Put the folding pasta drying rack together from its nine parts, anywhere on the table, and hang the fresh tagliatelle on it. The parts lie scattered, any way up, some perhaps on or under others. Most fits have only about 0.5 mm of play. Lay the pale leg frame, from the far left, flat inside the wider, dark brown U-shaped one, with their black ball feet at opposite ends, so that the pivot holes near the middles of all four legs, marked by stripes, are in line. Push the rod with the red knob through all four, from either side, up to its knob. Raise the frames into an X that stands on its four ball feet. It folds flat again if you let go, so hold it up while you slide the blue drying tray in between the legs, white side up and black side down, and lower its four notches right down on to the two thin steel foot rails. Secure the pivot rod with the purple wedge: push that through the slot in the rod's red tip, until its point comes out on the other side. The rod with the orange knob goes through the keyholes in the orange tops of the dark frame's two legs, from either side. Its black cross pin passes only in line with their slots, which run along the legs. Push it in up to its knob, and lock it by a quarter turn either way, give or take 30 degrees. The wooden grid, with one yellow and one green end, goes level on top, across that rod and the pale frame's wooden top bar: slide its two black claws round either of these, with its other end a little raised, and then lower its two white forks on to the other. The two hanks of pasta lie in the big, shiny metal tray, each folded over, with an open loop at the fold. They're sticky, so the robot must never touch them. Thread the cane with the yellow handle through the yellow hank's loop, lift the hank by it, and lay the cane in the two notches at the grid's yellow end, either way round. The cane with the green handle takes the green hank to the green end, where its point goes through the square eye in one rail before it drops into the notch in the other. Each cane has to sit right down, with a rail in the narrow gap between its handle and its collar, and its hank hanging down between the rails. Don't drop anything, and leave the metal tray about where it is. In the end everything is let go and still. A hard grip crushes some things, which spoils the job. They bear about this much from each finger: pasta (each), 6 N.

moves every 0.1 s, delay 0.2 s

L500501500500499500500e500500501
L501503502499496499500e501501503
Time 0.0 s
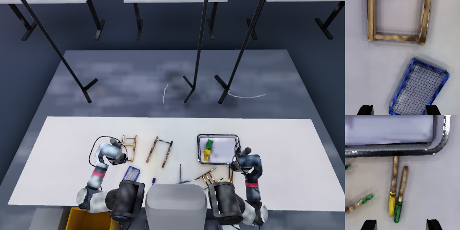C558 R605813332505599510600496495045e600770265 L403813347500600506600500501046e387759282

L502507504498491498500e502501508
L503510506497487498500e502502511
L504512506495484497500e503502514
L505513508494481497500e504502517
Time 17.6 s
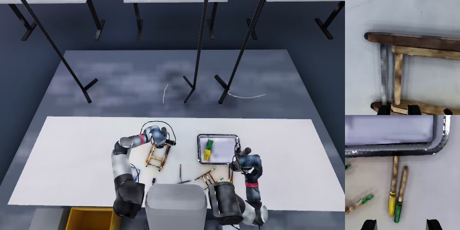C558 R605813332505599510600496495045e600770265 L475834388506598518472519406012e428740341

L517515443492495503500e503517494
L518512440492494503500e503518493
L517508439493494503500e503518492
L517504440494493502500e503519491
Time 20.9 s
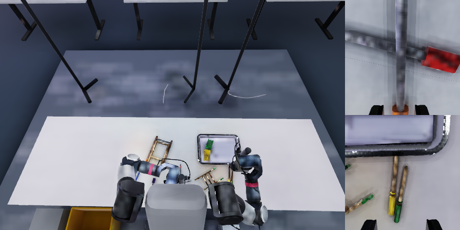C558 R605813332505599510600496495045e600770265 L495843313500600500520500402026e433767325

L501505500
L500505499
L500504500
L500504500
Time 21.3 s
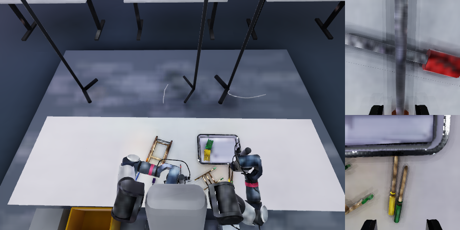C558 R605813332505599510600496495045e600770265 L495845313500600500520500402026e433768324

L501504500
L501503499
L500503499
L500503500
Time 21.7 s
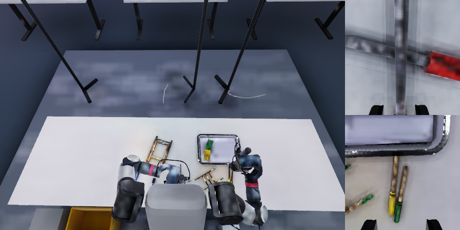C558 R605813332505599510600496495045e600770265 L495846313500600500520500402026e434769324

L500503500
L501503500
L501503500
L500503500
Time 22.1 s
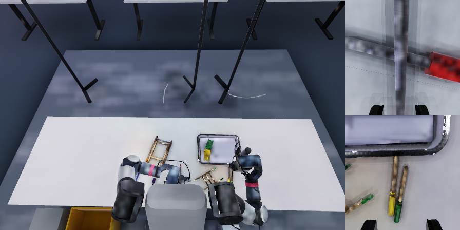C558 R605813332505599510600496495045e600770265 L495847313500600500520500402026e434769324

L500503500
L500503500
L501503500
L501503499
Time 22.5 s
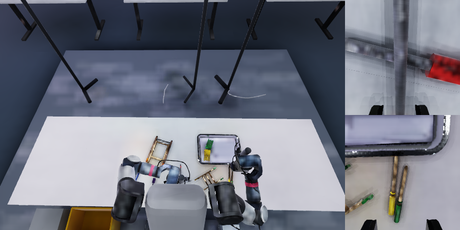C558 R605813332505599510600496495045e600770265 L495848313500600500520500402026e434769323

hold
hold
hold
hold
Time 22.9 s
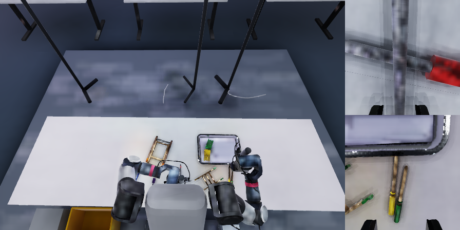C558 R605813332505599510600496495045e600770265 L495849313500600500520500402026e434769323

L500500500500501500474
L500500500500501500474
L500500500500500500487
L500500500500500500491
L500500501500500500491
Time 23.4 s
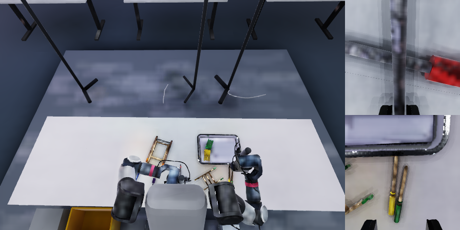C558 R605813332505599510600496495045e600770265 L495849313500600500519500402010e434769323

L500500500500500500491
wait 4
L500486500
L500471500
L501458501
L500453501
L501451501
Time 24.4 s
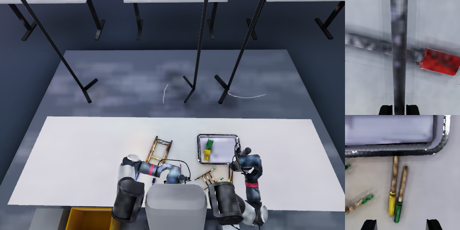C558 R605813332505599510600496495045e600770265 L495842312499600500519500402010e434767325

L501451501
L501450501e507469524
L500450501e508463527
L500471503
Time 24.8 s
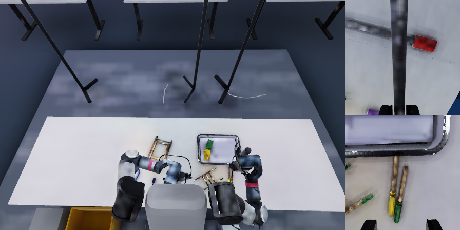C558 R605813332505599510600496495045e600770265 L495822312499600499520500402010e434761331

L500491502
hold
hold
hold
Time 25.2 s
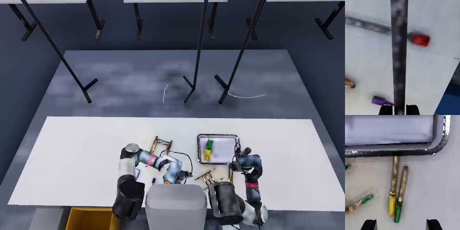C558 R605813332505599510600496495045e600770265 L496812312500600500519500402010e436753336

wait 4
L500501499500499499491e499502499
L503502498499495498491e497506496
L506504496498489496491e496512492
L509505494497484494491e493517488
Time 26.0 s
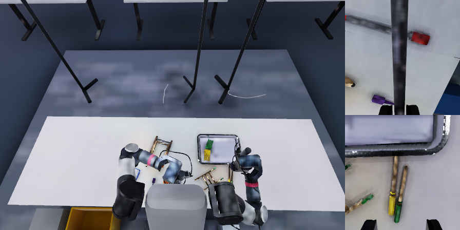C558 R605813332505599510600496495045e600770265 L495812312500600500521500402010e436754336

L511506492495479493491e491521484
L512507492494474492491e489525479
L511508493493470492491e487527474
L510509493492466493491e486528469
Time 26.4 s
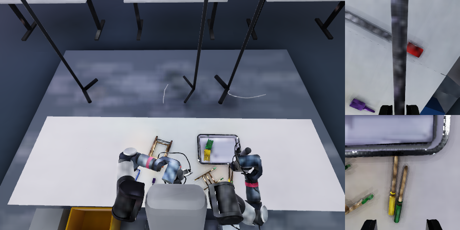C558 R605813332505599510600496495045e600770265 L499814310509600496546492412010e432761330

L508510495491462493491e485528464
L504511497490459494491e483527459
L499513498489457495491e483525455
L494516499489455497491e484522452
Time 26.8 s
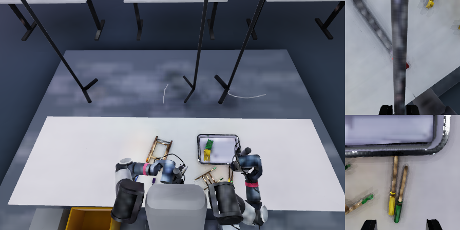C558 R605813332505599510600496495045e600770265 L502818308523597492587476456010e425773315

L487518500488454499491e485518449
L481519500488454501491e485514447
L475521498489454503491e487509447
L470522496490455504491e488505447
